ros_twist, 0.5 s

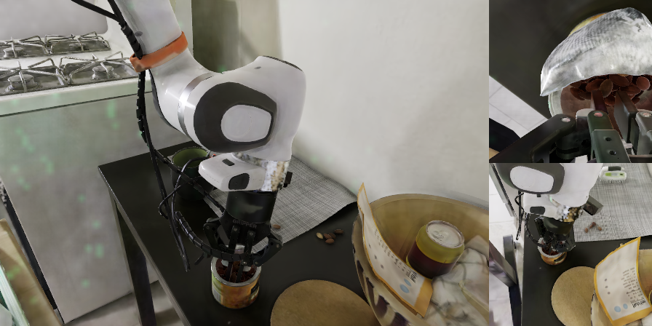R 359 -175 54, -29 -7 -96, 56 -82 -11, 14. Camera 107 -428 500, 61 59 -53, 71 -70 5

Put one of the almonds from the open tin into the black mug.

twist: {linear: {x: -0.005, y: 0.000, z: -0.018}, angular: {x: 0.00, y: 0.00, z: 0.00}}
gripper: {position: 0.014}
